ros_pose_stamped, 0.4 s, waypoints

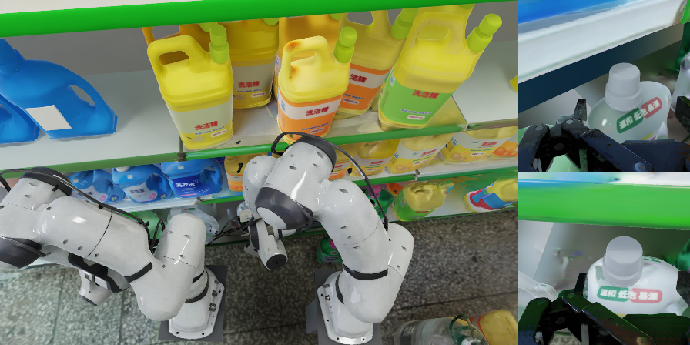R 318 69 -70, 75 23 -62, 28 -96 -2, 88. L 233 442 -62, 84 -40 -35, -43 -90 -1, 87. Camera -183 47 1138, 49 1 -87, 3 -100 1
right_pose: {position: {x: 0.3181, y: 0.0685, z: -0.0697}, orientation: {x: -0.891, y: -0.125, z: -0.432, w: 0.070}}
right_gripper: {position: 0.0877}
left_pose: {position: {x: 0.2333, y: 0.4423, z: -0.0620}, orientation: {x: 0.801, y: -0.186, z: 0.556, w: 0.123}}
left_gripper: {position: 0.0872}

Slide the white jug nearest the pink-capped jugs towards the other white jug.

right_pose: {position: {x: 0.3181, y: 0.0686, z: -0.0696}, orientation: {x: -0.890, y: -0.122, z: -0.434, w: 0.074}}
left_pose: {position: {x: 0.2273, y: 0.4436, z: -0.0597}, orientation: {x: 0.801, y: -0.185, z: 0.557, w: 0.122}}
left_gripper: {position: 0.0878}
